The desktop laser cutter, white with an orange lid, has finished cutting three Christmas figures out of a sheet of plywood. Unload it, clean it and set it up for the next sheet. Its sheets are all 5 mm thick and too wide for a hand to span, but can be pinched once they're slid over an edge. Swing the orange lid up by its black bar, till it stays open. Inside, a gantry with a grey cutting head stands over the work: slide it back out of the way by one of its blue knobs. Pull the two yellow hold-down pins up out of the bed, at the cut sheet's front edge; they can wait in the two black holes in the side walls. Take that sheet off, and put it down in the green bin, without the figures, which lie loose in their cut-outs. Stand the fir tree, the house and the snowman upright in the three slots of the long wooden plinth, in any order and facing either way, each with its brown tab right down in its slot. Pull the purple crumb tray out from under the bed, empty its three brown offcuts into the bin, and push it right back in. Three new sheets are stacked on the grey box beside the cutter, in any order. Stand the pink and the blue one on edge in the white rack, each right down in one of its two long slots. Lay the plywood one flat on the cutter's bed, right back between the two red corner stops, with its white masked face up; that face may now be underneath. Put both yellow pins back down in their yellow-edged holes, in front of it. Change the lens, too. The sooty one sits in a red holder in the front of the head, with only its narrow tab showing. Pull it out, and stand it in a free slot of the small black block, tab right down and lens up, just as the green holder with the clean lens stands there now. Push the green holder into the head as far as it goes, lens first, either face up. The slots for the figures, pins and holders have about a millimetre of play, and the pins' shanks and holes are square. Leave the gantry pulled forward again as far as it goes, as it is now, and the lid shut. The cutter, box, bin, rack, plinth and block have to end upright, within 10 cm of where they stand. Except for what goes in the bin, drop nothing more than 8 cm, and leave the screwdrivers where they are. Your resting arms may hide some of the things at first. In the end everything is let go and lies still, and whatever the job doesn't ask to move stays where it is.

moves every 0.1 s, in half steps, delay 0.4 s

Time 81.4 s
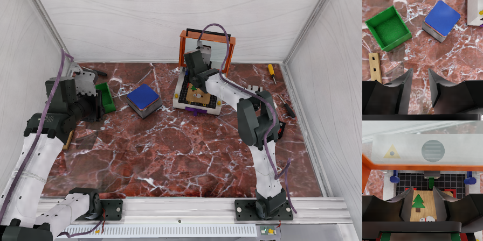C559 R523687421512557581599502484039 L431658357513562577598500483028

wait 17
R511500503501504497500
R520500502501506497500
R527498503502508496500
R534498503501510495500
R534500503501510495500
R533498504501510495500
R533500504501508495500
R533500504501508495500
R533498504501508495500
R532500502501508495500
R532498502501508495500
R532500502501508495500
R532500502501508495500
R532498502501508495500
R530500503500508496500
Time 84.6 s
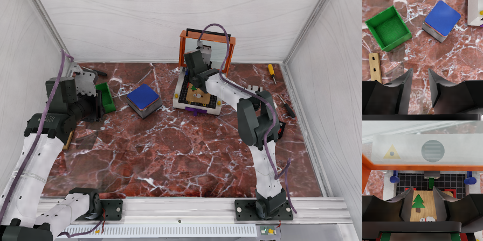C559 R523687421512557581599502483039 L431659357513562577599500483028

R532500502500508496500
R532500502501508495500
R532500502501508495500
R530500503501508495500
R525498492500508496500
R520494483501508495500
R520494474501508495505
R517494467499508494505
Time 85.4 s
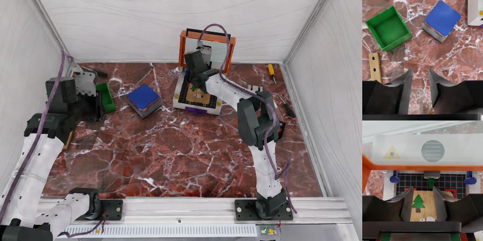C559 R523687421512557581599502483039 L431659357513562577599500483028

R517494469496506493500
R498478476
R488468479
R485468479
